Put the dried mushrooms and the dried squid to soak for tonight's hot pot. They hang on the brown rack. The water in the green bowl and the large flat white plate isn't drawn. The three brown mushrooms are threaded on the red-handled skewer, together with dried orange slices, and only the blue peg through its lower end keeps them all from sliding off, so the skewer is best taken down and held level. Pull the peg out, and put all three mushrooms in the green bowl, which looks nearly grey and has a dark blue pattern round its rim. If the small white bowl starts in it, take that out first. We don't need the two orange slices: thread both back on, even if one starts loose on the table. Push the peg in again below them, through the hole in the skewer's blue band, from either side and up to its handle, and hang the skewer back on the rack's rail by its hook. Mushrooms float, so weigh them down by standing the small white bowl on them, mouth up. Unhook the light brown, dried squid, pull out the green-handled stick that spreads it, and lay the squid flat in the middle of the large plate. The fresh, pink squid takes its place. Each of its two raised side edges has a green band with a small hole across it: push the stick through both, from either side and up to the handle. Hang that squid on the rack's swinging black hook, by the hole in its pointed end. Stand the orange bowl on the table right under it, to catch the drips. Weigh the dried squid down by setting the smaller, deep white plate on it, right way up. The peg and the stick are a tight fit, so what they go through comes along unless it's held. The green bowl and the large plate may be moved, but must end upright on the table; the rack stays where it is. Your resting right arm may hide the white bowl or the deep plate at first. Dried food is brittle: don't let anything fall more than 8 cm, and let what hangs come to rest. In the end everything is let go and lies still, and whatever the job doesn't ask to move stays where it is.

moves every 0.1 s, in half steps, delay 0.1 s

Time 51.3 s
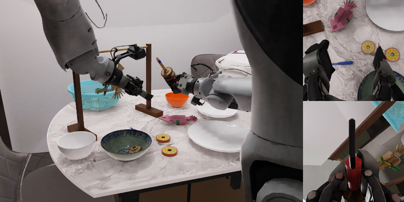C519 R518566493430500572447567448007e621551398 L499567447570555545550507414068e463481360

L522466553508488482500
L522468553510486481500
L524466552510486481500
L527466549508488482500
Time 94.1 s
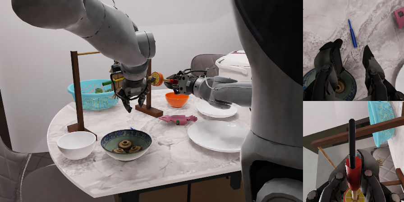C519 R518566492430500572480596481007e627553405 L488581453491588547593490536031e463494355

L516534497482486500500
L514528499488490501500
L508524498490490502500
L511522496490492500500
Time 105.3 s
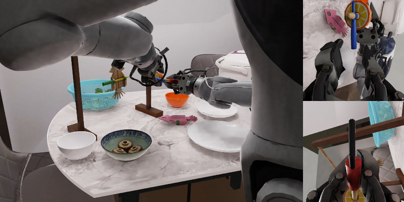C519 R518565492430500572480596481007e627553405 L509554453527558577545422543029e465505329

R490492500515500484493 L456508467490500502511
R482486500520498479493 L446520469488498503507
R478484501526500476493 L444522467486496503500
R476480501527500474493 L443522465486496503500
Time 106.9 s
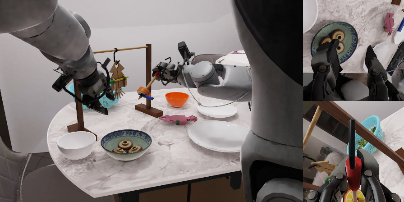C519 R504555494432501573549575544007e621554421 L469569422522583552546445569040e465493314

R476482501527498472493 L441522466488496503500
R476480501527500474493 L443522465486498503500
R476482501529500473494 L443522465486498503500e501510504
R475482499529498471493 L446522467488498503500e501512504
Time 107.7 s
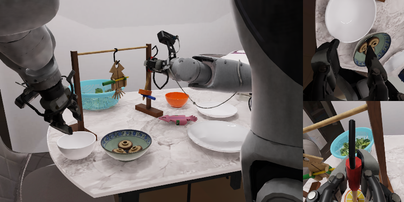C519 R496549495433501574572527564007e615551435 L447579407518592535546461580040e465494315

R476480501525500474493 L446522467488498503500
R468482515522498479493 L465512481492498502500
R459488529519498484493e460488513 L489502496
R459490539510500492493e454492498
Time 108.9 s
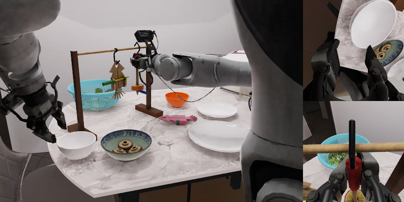C519 R482547505433500574574501567007e601547441 L439582402516594529545467583040e464494318

R498514498
R500516498
R500518498
R498512498
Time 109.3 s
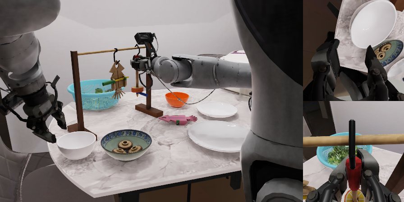C519 R482550505433500574574501567007e601547440 L439582402516594529545467583040e464494318

R498506498
R500506498
R500506498
R500506498
R500506498
R500506498
R500506498
R500506498
R500506498500500500535 L499520504
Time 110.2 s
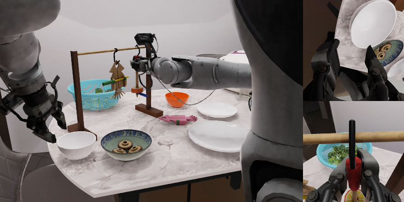C519 R482550505433500574574501567007e600547439 L439582402516594529545467583040e464495318

R500506498500500500536 L500542508
R500502500500500500527 L506556507
R498492500500500500509 L508560507
R513492483 L508558510
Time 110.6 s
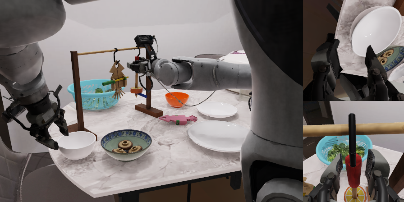C519 R482552504433501574574501567041e601548439 L439590404516594529545467583040e464498322

R530492467 L511558512
R542504456 L508536507500500500461
R545506453 L504516499500500500461
R545504451e547518461 L497504497500500500474
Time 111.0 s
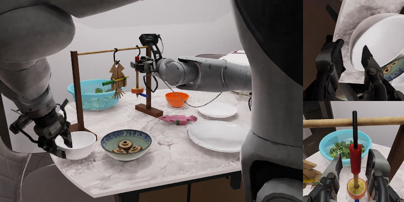C519 R487550498433501574574501567042e607550436 L441598407516594529545467583017e465502326

R545504451e546518455 L499502496500500500493
R522514450502500502540
R498518445509498502540
R483522438511496502527
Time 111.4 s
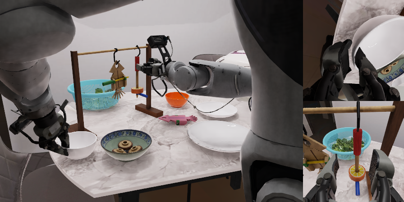C519 R493551488433498574574500567064e613552429 L441598406516594529546467582005e465502326

R480524435508496500509
R481522441508496500500e485502448
R485518448506498501500e486502446
R492520461502500502500
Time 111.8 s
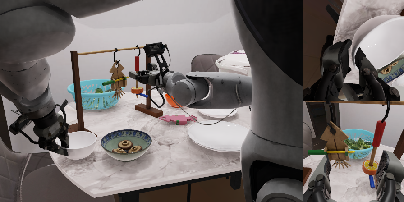C519 R489554476431491571572495569082e611553423 L441598406516594529545467583005e465502326

R493512479
R494510483502500500500
R496506480504500499500
R493506479e494498471
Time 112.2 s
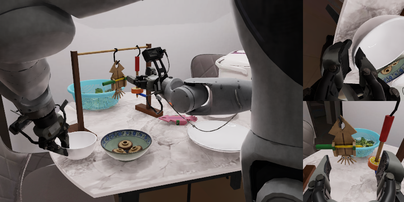C519 R488556471431489571572495569082e609553418 L441598406516594529545467583005e465502326

R495508485502498500500e493498469
R497510488500500502500
R499508488
R497508488502500500500
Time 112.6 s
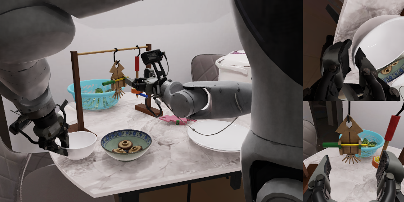C519 R487557468430487570571494570082e608553414 L441598406516594529545467583005e465502326

R497506486
R498504492
R499500496
hold
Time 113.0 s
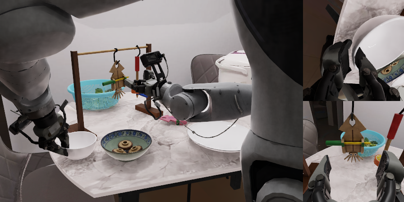C519 R487558466430487570571493570082e607552413 L441598406516594529545467583005e465502325

hold
R488522511502504502500 L502472500
R476540524505506503500 L504446499
R470548531504506501500 L515426505
R469538529504504501500 L528424508
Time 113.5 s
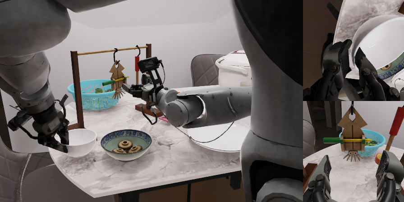C519 R484563468432484571573492568082e602551413 L442593404516595528545468583005e464499322

R473530524502504502500 L532434507
R468524531 L540444506
R461518537502502500500 L550452505
R462506541 L561466507
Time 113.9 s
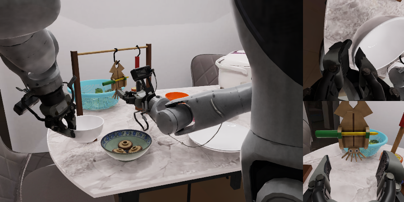C519 R478569474433482572574492567082e591547416 L449582404516595528545468583005e465494316

R465500536 L563476509
R476496524 L568488510
R486498513 L566494512
R493500508 L568500512e507516494
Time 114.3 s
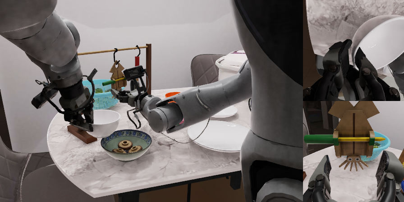C519 R473570479434481572575491566082e581541421 L460579405515595529545468583005e465493313

R495500507 L566504510e507520496
R497498505498500500463 L566510512
R498498502498500500463e501500514 L568512512
R500498500500500500475e501500514 L549528510
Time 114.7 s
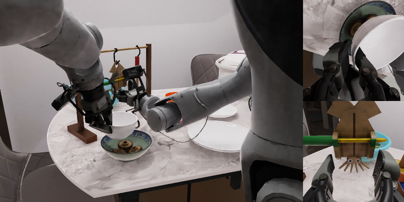C519 R472570480434482573575492566065e580540422 L474581406515595529545468583005e467496312

R500498502504500499486 L528544508
R505496495497500497486 L513532503
R508494488490500492486 L509508504
R522488477485500487490 L504496507
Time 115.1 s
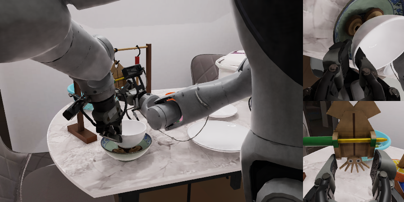C519 R472569480434485573575491566060e583542423 L479588406516595528545468583005e467500313

R531486471479500480490 L501496506
R532472460479498480490 L501494506
R534468458479496480490 L501496506
R530464457483496485490 L501496506
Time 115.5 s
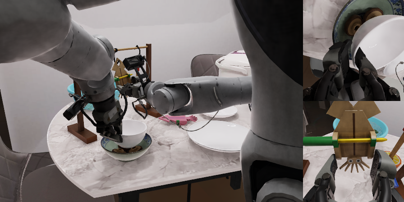C519 R478566476434507575574490566060e596549423 L479588406516595529545467583005e467500313

R524464460488496492490 L501496504
R514476472493496497490e518508471 L498496502
R513484475e517508455
R518492471
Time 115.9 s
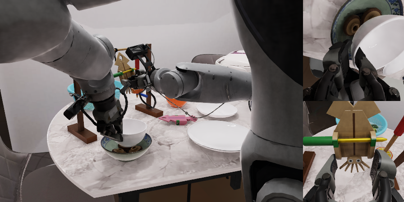C519 R482560471434516573572489568060e603551422 L479587407516594529545467583005e467500313

R514496468
R506500472 Le495490505
R505504474e509502467 Le495488505
R506502472e510502461
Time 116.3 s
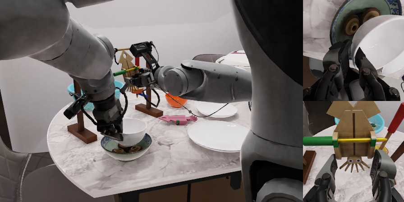C519 R486558469434516574573489567060e605552418 L479587407516594529545466583005e467499313

R508506470
R504502472
R502502473
R504502472e510500479
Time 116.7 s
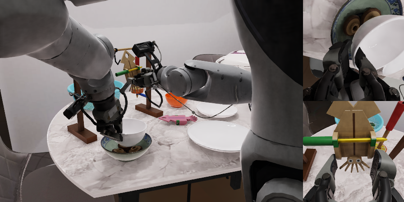C519 R488558467435516574573490567060e607552413 L479587407516594529546467583005e467499314

R501504477e506500480
R496504480
R492500483
R492500483
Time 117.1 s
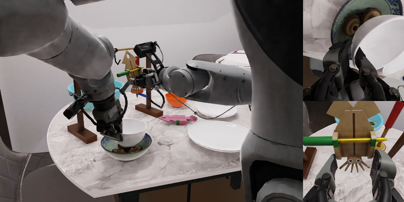C519 R489558466435517574573489567060e608552410 L479587407516594529545467583005e466498314

R494502483
R494502483
R496500489
R496500493
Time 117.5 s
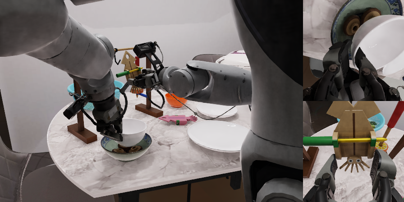C519 R488558464434517573573490568060e608552410 L479587407516594529545467583005e466498314

R497500497
hold
hold
hold
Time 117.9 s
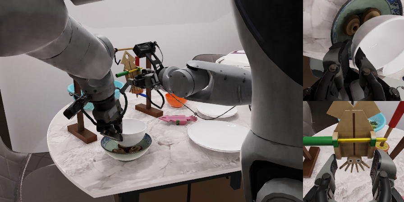C519 R488558464433517573572491569060e608552410 L479587407516594529545467583005e466498314

L498506500
L496512499
L496512499
L500514498
L502516498
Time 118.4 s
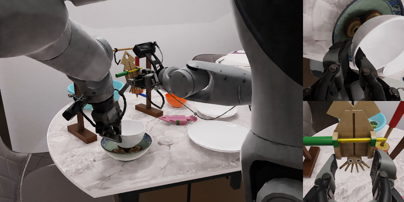C519 R488558464433517573572491569060e608552410 L478589407516594530545466583005e466499314

L501516496
L500516498
L500516498
L500500500
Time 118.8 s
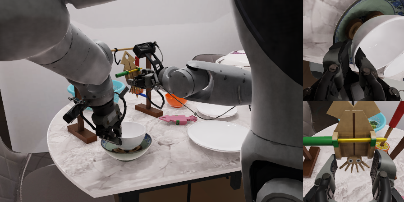C519 R488558464433517573572491569060e608552410 L478591408516594530546466582005e467500315

L500500500500500500497
hold
hold
hold
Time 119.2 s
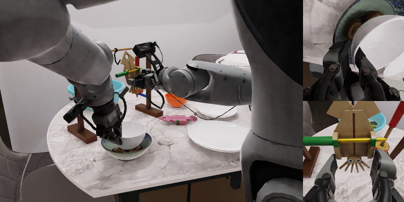C519 R488558464433517573572491569060e608552410 L478590408516594530546466582005e467500315

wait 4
R503500497492500502490 L500500500500500500526
R507500492482498504490 L500500500500500500526
R512500489473496508490 L500500500500500500520
R516500490467496509490 L500502500500500500505
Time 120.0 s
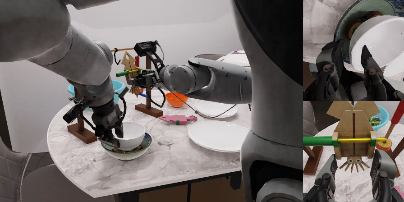C519 R488558462432522570571498570060e609552409 L478591408516594530546466582027e467500315

R518502490467496507490 L499486494
R516500490467494507490 L496472489
R516502490465494508490 L491454486
R517500492465496510490 L488444484
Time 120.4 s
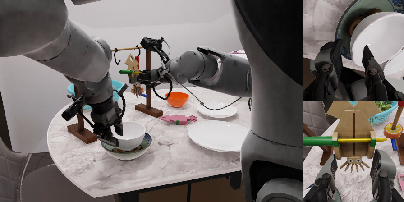C519 R491559460427534560568520571060e612552406 L478587406516594530546466582030e467498313

R516500490465496510490 L496454501509504504511
R516500490465496508490e514502499 L503468516518508508511
R516498490465496508490e513502501 L511472524525512511507
R517498492469494509490 L514470528529514512500
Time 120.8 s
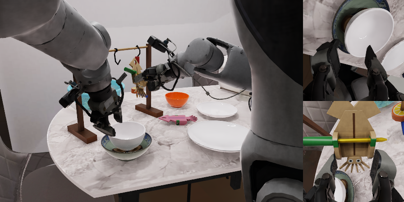C519 R494559457423544547563542565060e614552405 L477579408514591538550460577040e467493308

R517500492467494509490 L517468529531514512500
R519504492465496508490 L514468528529514512500
R517498492467496507490 L514468528529514512500
R514498491467496507490 L515468530531514512500
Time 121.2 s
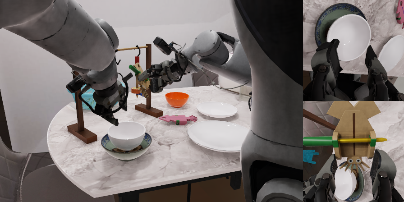C519 R497560454418549531557560556060e616552403 L480572415511581557562450560040e469491304

R514498491465496508490e507500503 L516470527531514512500
R516500490465496510490e507502505 L516470525530514514500
R517500494467496509490 L516470525530514514500
R517502492467496507490 L516470527531514512500
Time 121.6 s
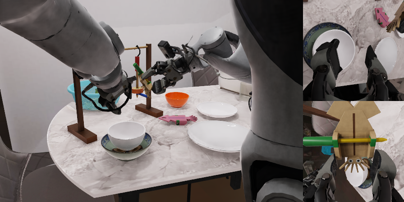C519 R499559451414549515551576540060e617552403 L482564422510566574573444540040e470490302

R515500493467496507490 L516472527529514512500
R514498491465496508490 L512474526529514512500
R510500498480498504490e506502509 L515470530531516512500
R505502503e512504516 L512472528529514512500
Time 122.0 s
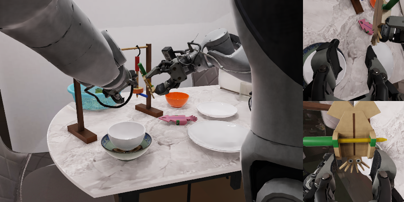C519 R502559449412547501546586523060e616552402 L485557428513548587582445518040e470491302

L515472530529514512500
L515472530529514512500
L512474528529512510500
L509480523524510509500
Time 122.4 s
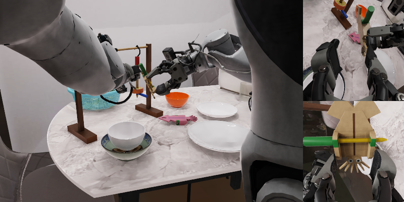C519 R502560450412547501546586522060e617552403 L488550433519531593587450499040e470494304

L508486517518508508500
Re509502512 L504492509509504504500
Re509504514 L504494509507504503500e505516503
L506492511509506504500e505518503
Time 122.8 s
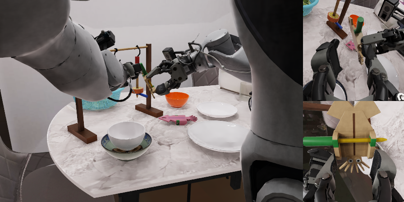C519 R502559449412547500546586522060e618553404 L489547437523520595589456488040e469497307

L504492509511504504500
L504490509509504504500
L504492509509504502500
L503488512511504504500
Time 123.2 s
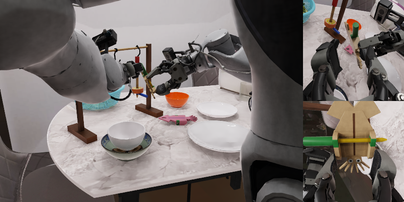C519 R502560449412547501546586522060e618553405 L491544439526513596590460481040e470500308

L502492508507502503500
L501496504
hold
hold
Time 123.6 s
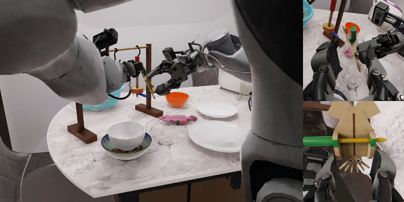C519 R502560449412547501546586522060e619553405 L491543440527510596590462478040e470502310

hold
L506500525502502502492
L513502548503502503492
L519502559503502503495
L519502561
L513502548
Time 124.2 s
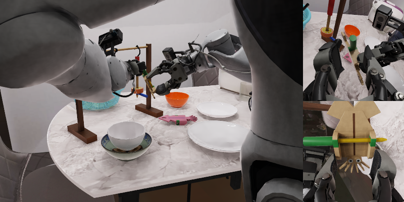C519 R502560449412547501546586522060e619553405 L494544449528509596590464477033e469507316

L510500535502500502500
L504502520
L502502510
L499502504500500502467
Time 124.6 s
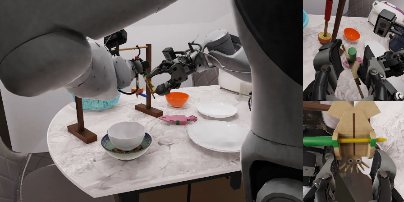C519 R502560449412547501546586522060e619553405 L496544455528508596590465476033e469511321

L500502502500500502467
L500500500500500500480
L500500500500500500488
L500500500498500500488
